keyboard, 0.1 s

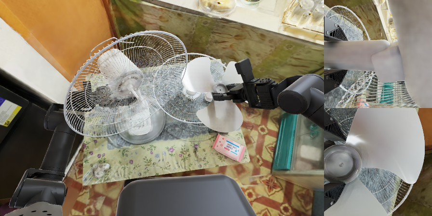R 266 734 357, -35 83 43, 86 9 51, 76. L -118 704 333, 96 17 22, 21 10 -97, 49. Camera 898, 0 94 35, 100 0 0

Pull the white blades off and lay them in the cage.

R> a2 f8 w6 k1 l2 x33 L> x28
